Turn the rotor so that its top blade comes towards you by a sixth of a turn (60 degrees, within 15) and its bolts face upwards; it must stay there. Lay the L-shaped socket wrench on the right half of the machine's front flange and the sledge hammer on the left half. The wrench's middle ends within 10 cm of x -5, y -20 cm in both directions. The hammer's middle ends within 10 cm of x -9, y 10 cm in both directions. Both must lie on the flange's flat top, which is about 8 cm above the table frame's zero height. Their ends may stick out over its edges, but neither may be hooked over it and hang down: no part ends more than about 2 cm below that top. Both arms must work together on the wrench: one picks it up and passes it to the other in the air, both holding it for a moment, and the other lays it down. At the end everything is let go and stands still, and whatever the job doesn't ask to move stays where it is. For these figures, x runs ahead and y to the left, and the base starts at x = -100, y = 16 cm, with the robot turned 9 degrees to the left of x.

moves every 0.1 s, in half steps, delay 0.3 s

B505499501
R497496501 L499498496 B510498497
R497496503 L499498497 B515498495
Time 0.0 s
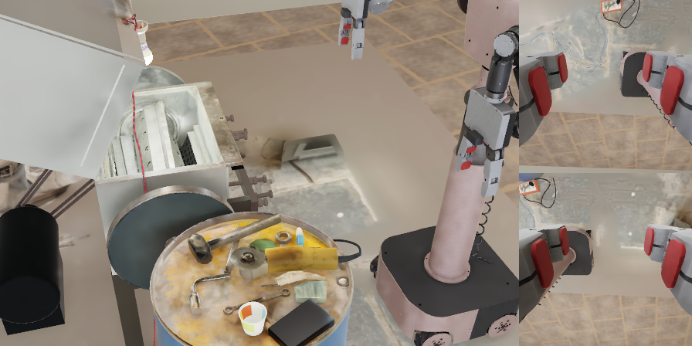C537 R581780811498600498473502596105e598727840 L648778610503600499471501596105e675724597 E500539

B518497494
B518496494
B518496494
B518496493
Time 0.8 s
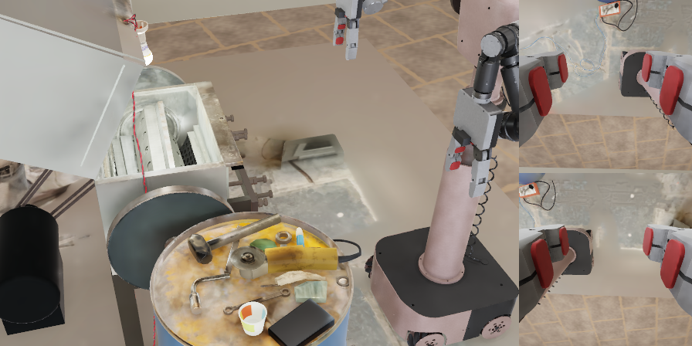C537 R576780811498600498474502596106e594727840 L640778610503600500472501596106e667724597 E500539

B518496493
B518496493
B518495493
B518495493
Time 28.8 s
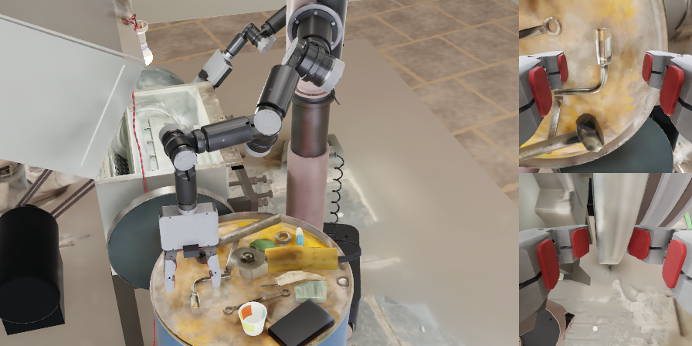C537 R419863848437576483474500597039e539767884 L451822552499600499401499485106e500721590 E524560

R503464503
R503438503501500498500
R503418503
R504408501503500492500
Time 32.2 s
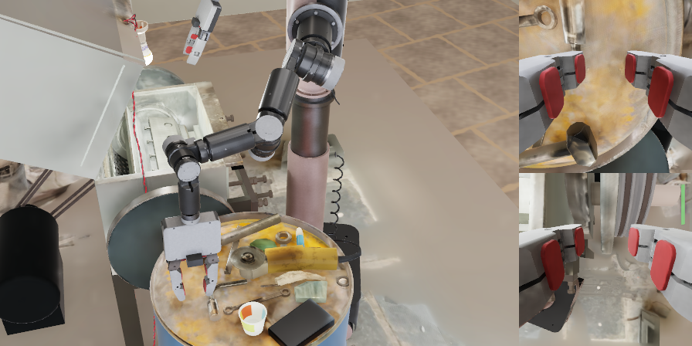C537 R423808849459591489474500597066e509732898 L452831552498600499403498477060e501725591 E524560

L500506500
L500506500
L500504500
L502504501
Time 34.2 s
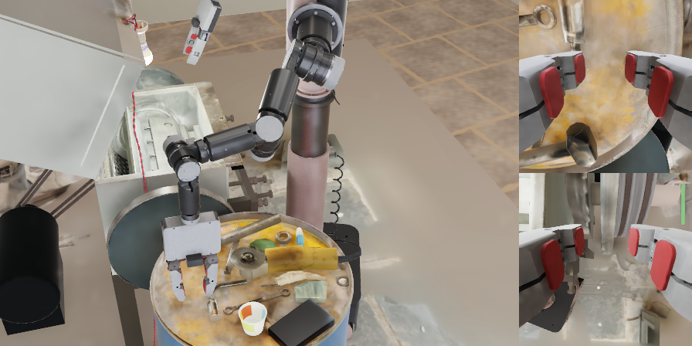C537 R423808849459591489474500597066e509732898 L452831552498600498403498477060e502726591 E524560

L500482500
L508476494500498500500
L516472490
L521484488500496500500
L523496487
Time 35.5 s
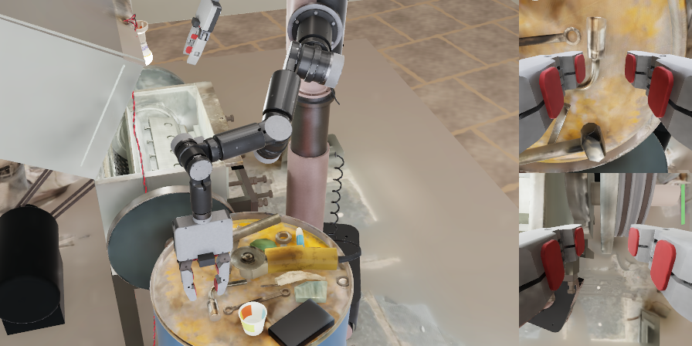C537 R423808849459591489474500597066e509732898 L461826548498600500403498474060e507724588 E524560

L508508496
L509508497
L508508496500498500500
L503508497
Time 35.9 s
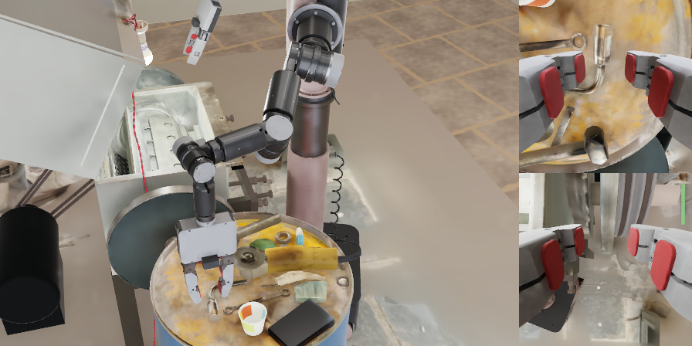C537 R423808849459591489474500597066e509732898 L463826546499600500404499473060e507724588 E524560

L500508500
L502508501
L502508501
L500508500
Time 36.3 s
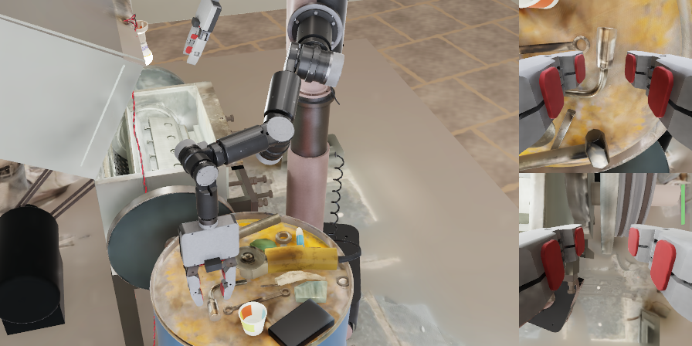C537 R423808849459591489474500597066e509732898 L465828546499600500404499472060e508725588 E524560

L500506500
L500504500
L500504500
L500504500
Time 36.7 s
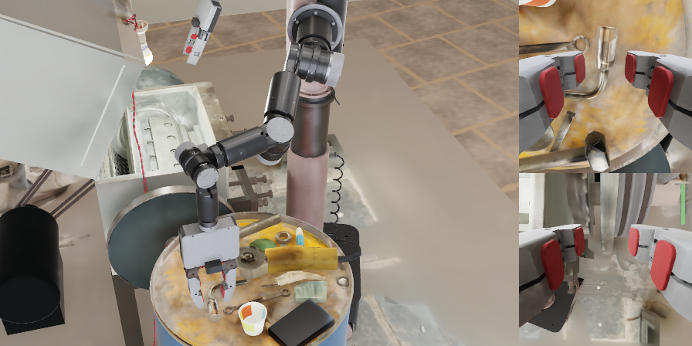C537 R423808849459591489474500597066e509732898 L465830546499600500404500472060e508726588 E524560

L500506500
L500506500
L500504500
L500504500
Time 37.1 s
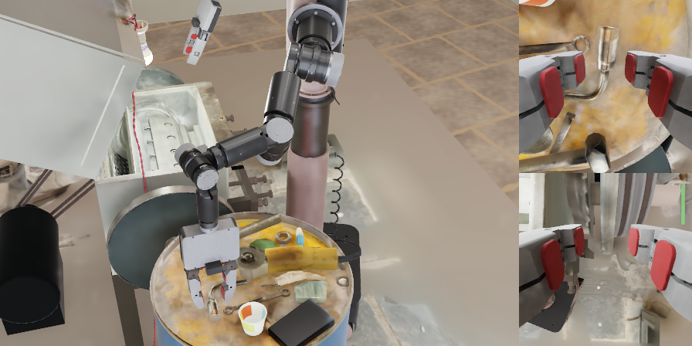C537 R423808849459591489474500597066e509732898 L465831546500600500404500472060e508726588 E524560

L500504500
L502504501
L500504500
L500504500
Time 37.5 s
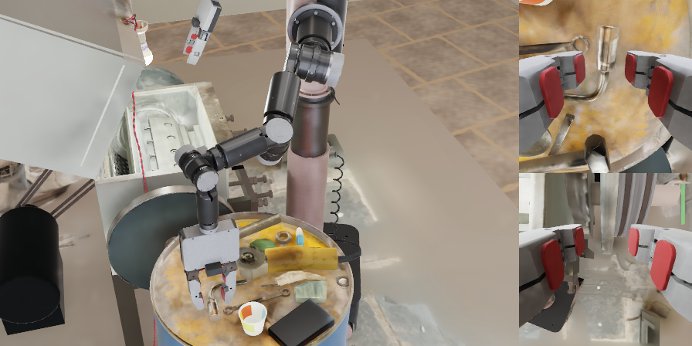C537 R423808849459591489474500597066e509732898 L465832546500600500404500472060e507726589 E524560

L500504500
hold
hold
hold
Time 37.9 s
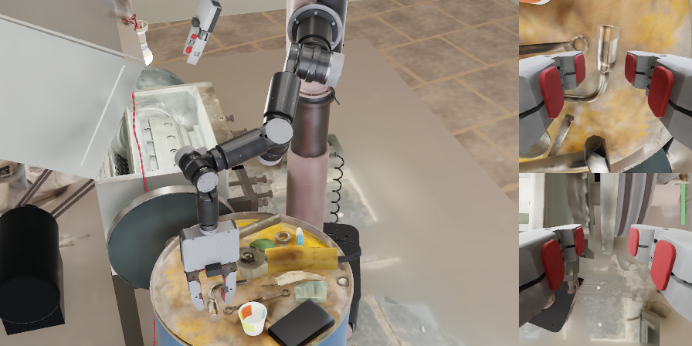C537 R423808849459591489474500597066e509732898 L465833546500600500404500472060e507727589 E524560

hold
L499500497500502500487
L499502497500506500487
L497502497499506502500
L499502497
L501502498500502500493
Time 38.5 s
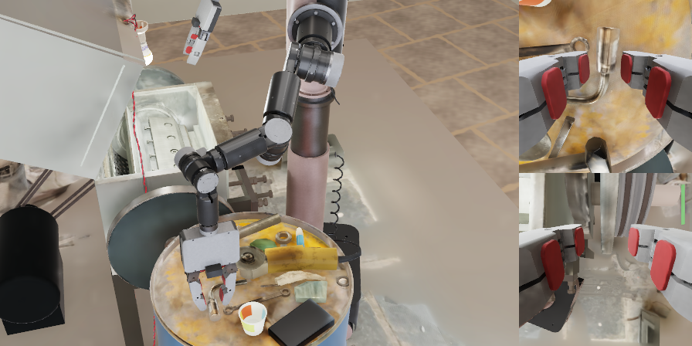C537 R423808849459591489474500597066e509732898 L465833545500600500404500473048e507726589 E524560

L499504497500502500494
L496504499
hold
L498502499
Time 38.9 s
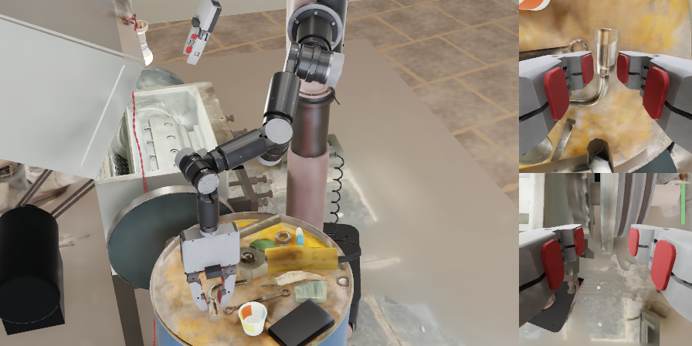C537 R423808849459591489474500597066e509732898 L465834545499600500403499476037e507727589 E524560

L498504499
L498504499
L498504499
L499502497
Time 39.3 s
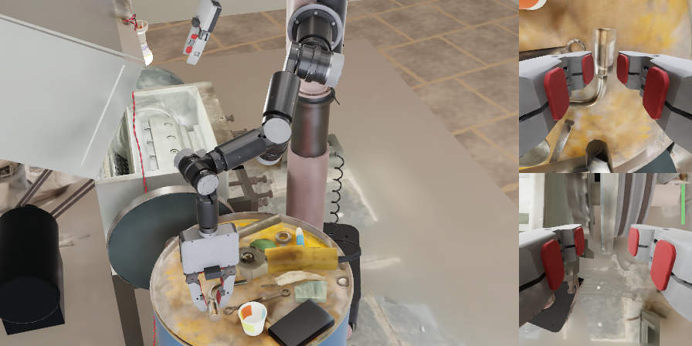C537 R423808849459591489474500597066e509732898 L464834545499600500403499476037e506726589 E524560

L499502497
L496504499
L500500500
L500500500
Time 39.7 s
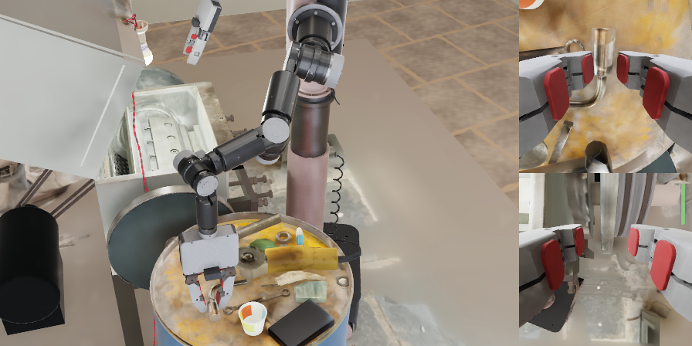C537 R423808849459591489474500597066e509732898 L464835545499600500403499476037e506726589 E524560

hold
hold
L500500500500500500496
L500502500
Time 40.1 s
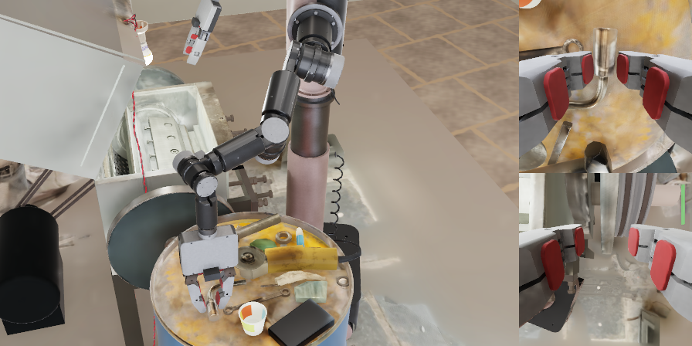C537 R423808849459591489474500597066e509732898 L464836545499600500403499476037e505726589 E524560

L500504500500500500493
L500504500500500500495
L500502500500500500506
L500502500
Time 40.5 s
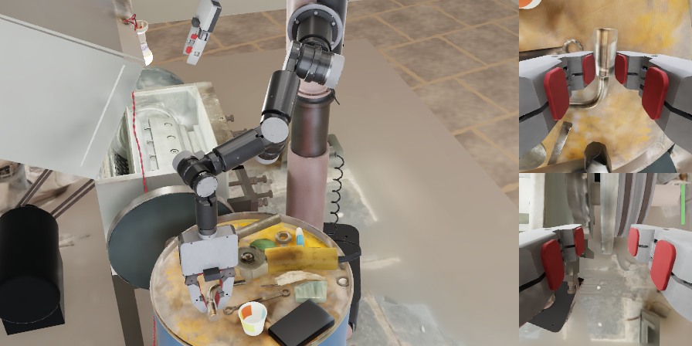C537 R423808849459591489474500597066e509732898 L464836545499600500403499476031e505726589 E524560

hold
hold
hold
hold
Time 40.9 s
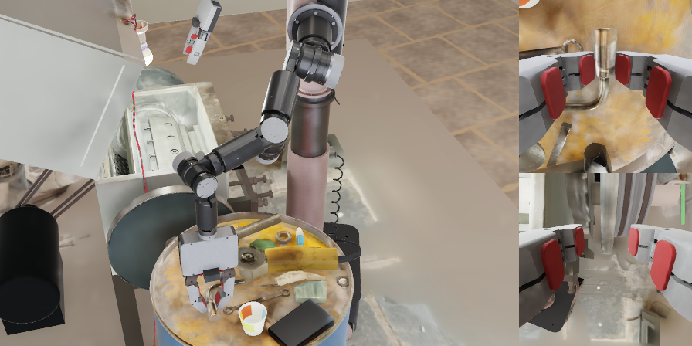C537 R423808849459591489474500597066e509732898 L464836545499600500403499476024e505726590 E524560

hold
L500502500500504500515
L500500500498508499515
L500502500
L500504500
L498504499
L498504499
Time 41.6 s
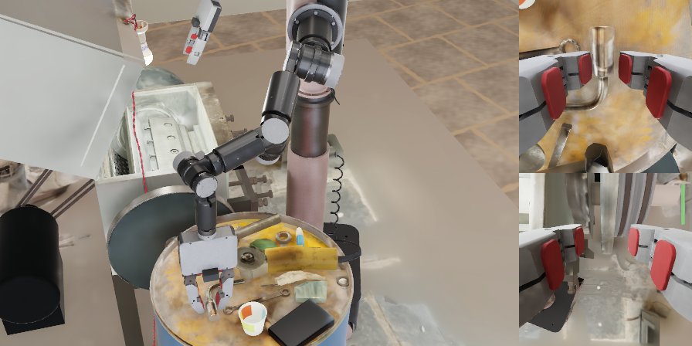C537 R423808849459591489474500597066e509732898 L463836545498600499402498479038e505727590 E524560

L499504502
L499504502
L498504499
L500504500
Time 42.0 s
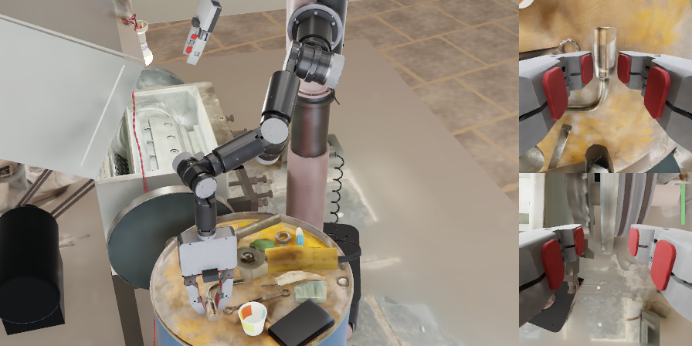C537 R423808849459591489474500597066e509732898 L463837545499600499402499479037e505727590 E524560

L500504500
L500506500
hold
L500502500
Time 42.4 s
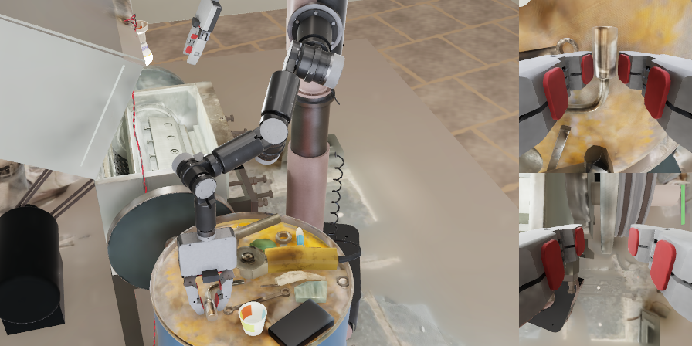C537 R423808849459591489474500597066e509732898 L463838545499600499402499479037e504727590 E524560

L500504500
L499506502
hold
hold
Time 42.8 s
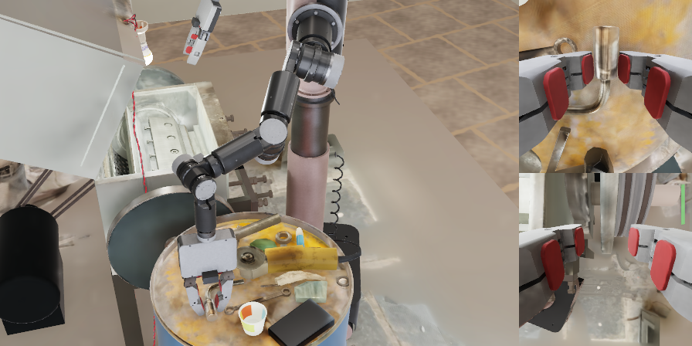C537 R424808849459591489474500597066e509732898 L463839545499600499402499479037e504727590 E524560

hold
L500498500
L499496502
hold
L501500498500500500496
L503502499
L500504500
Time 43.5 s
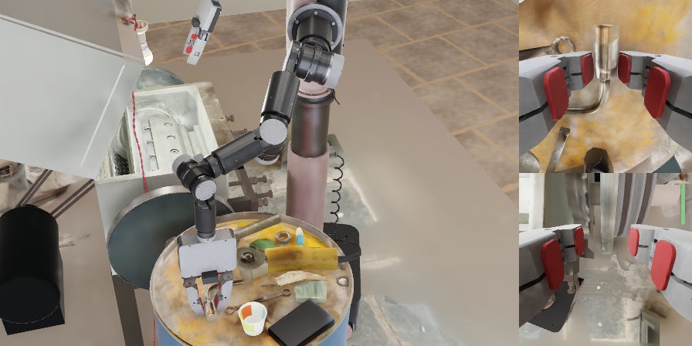C537 R423808849459591489474500597066e509732898 L462839545499600499402499479037e504728590 E524560

L500504500500500500492
L502502501500500500494
L500502500500500500507
L500502500
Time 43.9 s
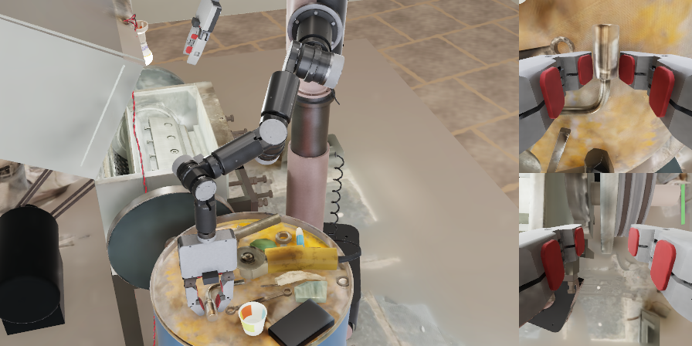C537 R424808849459591489474500597066e509732898 L463839545499600499402499479027e504728590 E524560

hold
hold
hold
hold
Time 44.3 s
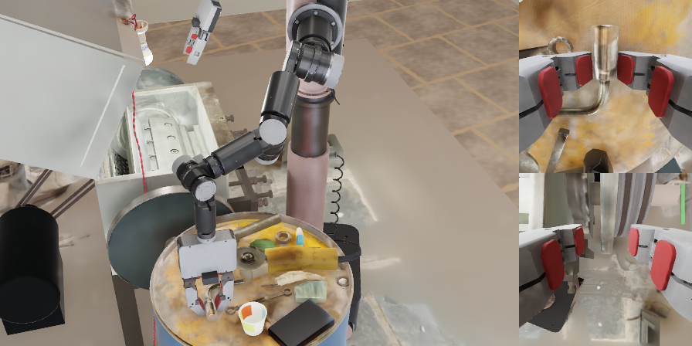C537 R424808849459591489474500597066e509732898 L463840545499600499402499479025e504728590 E524560

hold
L500496500
L500490500
L494482498
L489476496499500502500
L475470494498500506500
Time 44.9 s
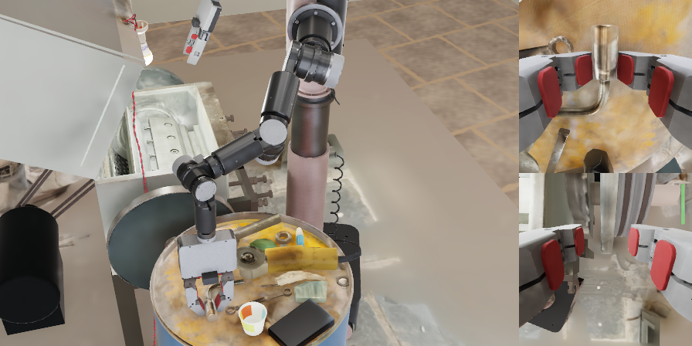C537 R424808849459591489474500597066e509732898 L462840545499600499402499479025e504728590 E524560

L469466492497500508500
L473458493499500508500
L475452494500500506500
L482440496
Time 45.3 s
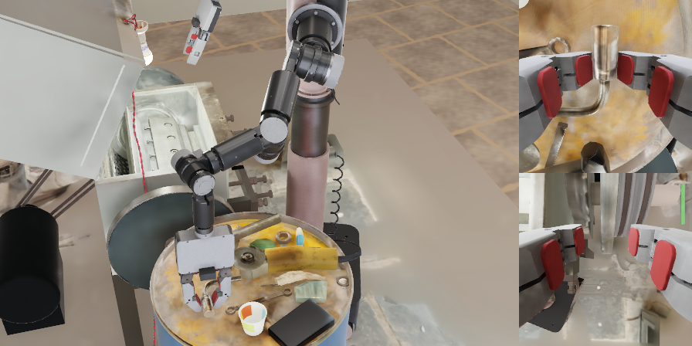C537 R423808849459591489474500597066e509732898 L460834544497600498402497479025e504726590 E524560

L488428498499500502500
L493422496e509468490
L495420496
L496454499
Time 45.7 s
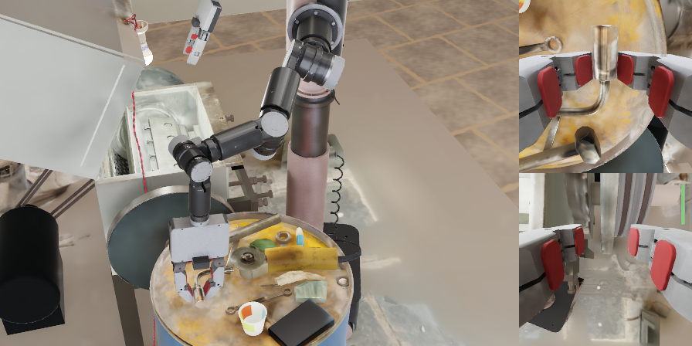C537 R423808849459591489474500597066e509732898 L455823544493600498402493479025e504721588 E524560

L496488499
hold
hold
hold
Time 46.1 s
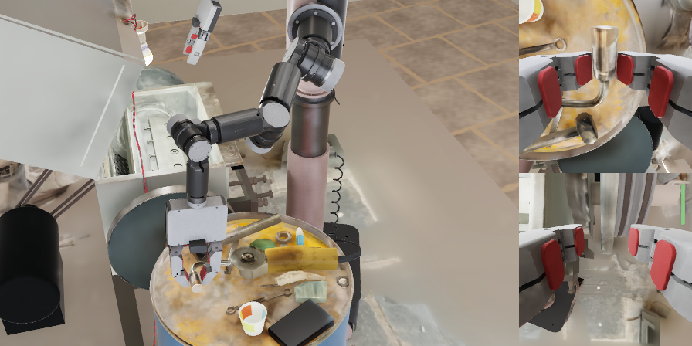C537 R423808849459591489474500597066e509732898 L454810543492600498403492479025e505714587 E524560

hold
L492502518504502501500e506508500
L472504573513506504500e504514499
L451504640527512507500e504522501
L451496697538522506500e498528506
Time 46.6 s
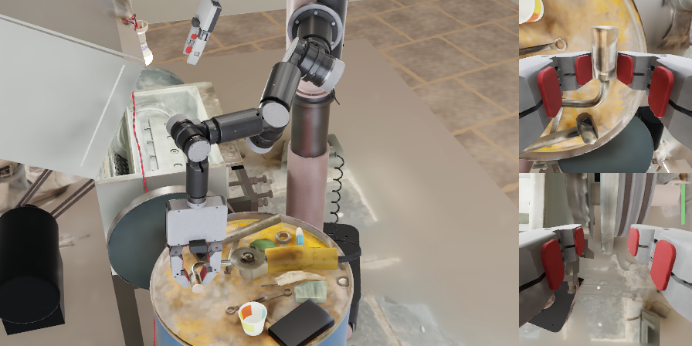C537 R423808849459591489474500597066e509732898 L454810543493600498402492479025e504714587 E524560

L465480737545528504500e500534506
L493460755548534501500e499536508
L536446752547542499500e501540509
L573436729542546495500e505542510
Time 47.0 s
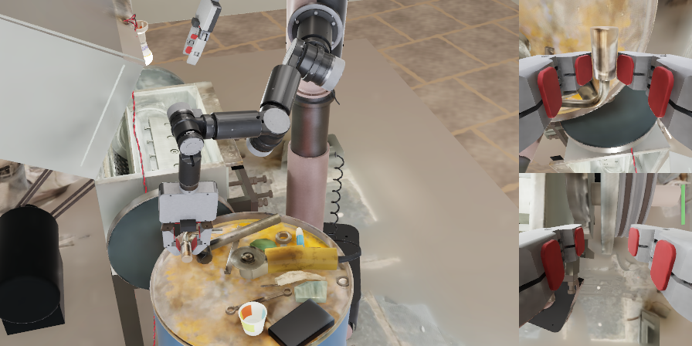C537 R423808849459591489474500597066e509732898 L445809579489597523401491489025e505719588 E524560

L605436686534546492500e504538512
L615442641525544494500e507536511
L612454596519540494500e508530509
L588468558512530496500e504522508
